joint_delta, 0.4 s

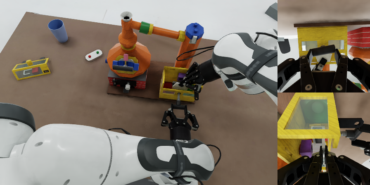R joints 51 8 -35 -119 48 125 76, 535 -108 132, -2 56 -83, -100 -5 -1, 6. L joints -55 26 -18 -115 99 107 44, 448 -111 86, 96 7 -27, -6 100 4, 54. Camera 140 4 763, 45 8 -89, 19 -98 1

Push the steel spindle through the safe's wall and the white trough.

R500500500499500501500494 L503506501509502500503460
